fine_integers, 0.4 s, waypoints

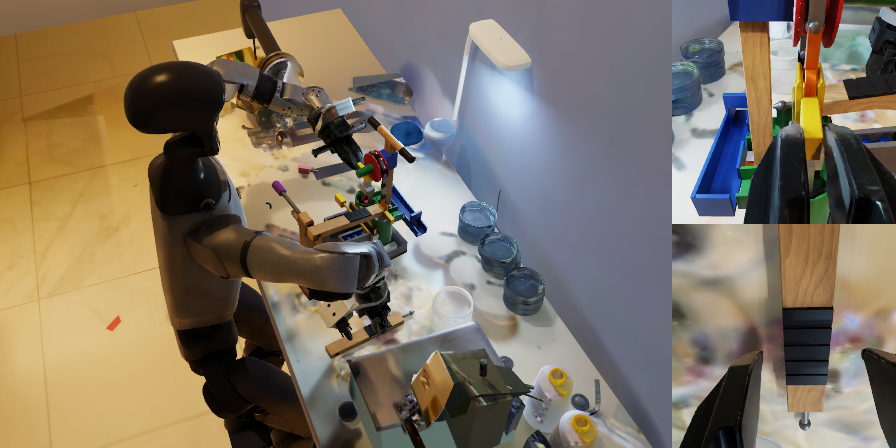R 239 -179 36, 14 0 -99, -14 99 -2, 43. L 304 78 169, 19 -96 -21, -98 -19 0, 8. Camera -43 -771 1028, 22 63 -75, 94 -33 0
23891,-17892,3612,-2088,29905,-140,4291,30447,7757,16895,15204,-12442,12268,778

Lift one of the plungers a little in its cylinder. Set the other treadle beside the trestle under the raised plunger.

24185,-17779,3697,-2000,29807,-71,4398,30545,7827,17087,15174,-12397,12360,0
